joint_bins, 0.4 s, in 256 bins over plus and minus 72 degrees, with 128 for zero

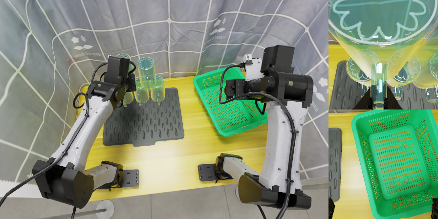R joints -13 64 87 -81 -6 -11, 234 -262 313, 53 0 -85, 0 -100 0, 94. L joints -18 73 67 -40 -14 -15, 355 159 248, 71 2 -70, 3 -100 0, 10. Camera -93 28 839, 45 -3 -89, -7 -100 0

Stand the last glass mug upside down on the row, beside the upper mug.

128 128 128 128 128 128 255 127 127 121 133 128 128 0
